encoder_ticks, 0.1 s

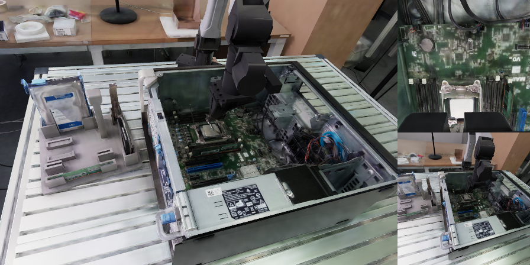R joints 25 107 80 -64 -3 -97, 324 114 83, -5 4 -100, 84 54 -2, 0. Camera 799 167 512, -68 -12 -72, -29 95 12
2332,3269,2956,1319,2009,939,0

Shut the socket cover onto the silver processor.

2323,3278,2927,1369,2029,919,0
